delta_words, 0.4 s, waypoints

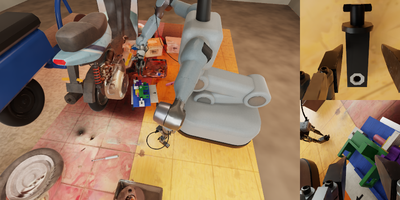R -86 848 1013, -2 55 -84, -67 62 42, 34. L 106 1090 514, -6 100 6, 66 0 75, 43. Camera 1126, 0 76 65, 100 0 0

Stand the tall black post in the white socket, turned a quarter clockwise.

R right 0 open 1 L left 3 down 18 near 1 tipaway 0 close 1
